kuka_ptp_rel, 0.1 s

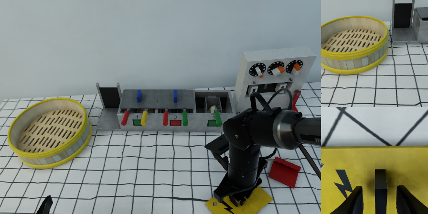R joints 32 107 -62 1 59 -2, 244 -140 18, -15 -9 -98, 55 -84 -1, 29. L joints 2 -1 0 -6 19 6, 178 292 165, 96 -2 -27, -3 -100 -2, 100. Camera 5 20 564, 71 3 -70, -1 -100 -5

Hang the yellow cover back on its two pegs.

R: GRIP(26.1)
